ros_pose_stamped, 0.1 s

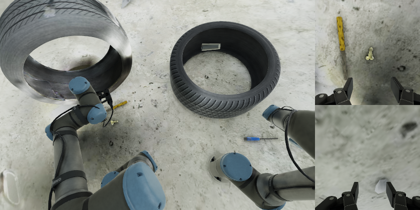R 188 -745 46, 22 -28 -93, 78 62 0, 53. L 376 341 171, -2 8 -100, -96 -28 0, 70. Camera 12 2 994, 40 2 -92, -14 -99 -9
right_pose: {position: {x: 0.1885, y: -0.7451, z: 0.0462}, orientation: {x: 0.427, y: 0.886, z: -0.079, w: 0.163}}
right_gripper: {position: 0.0530}
left_pose: {position: {x: 0.3763, y: 0.3408, z: 0.1707}, orientation: {x: -0.799, y: 0.600, z: 0.032, w: 0.023}}
left_gripper: {position: 0.0696}

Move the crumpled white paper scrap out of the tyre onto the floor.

right_pose: {position: {x: 0.1985, y: -0.7478, z: 0.0503}, orientation: {x: 0.433, y: 0.891, z: -0.055, w: 0.120}}
right_gripper: {position: 0.0738}
left_pose: {position: {x: 0.3761, y: 0.3408, z: 0.1706}, orientation: {x: -0.799, y: 0.600, z: 0.032, w: 0.023}}
left_gripper: {position: 0.0700}
